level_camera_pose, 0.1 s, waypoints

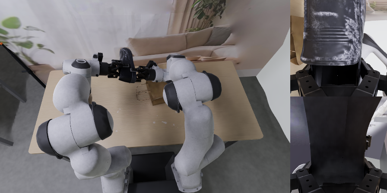R -97 803 620, -90 -37 -24, -38 92 0, 71. L -125 794 645, 90 37 24, 37 -93 5, 69. Camera 1157, -1 86 50, 100 1 0
R476701405410463476462592500071 L469699411590537524537407505069

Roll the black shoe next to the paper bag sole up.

R476701405410463477462592500031 L469699411590537523537407505029
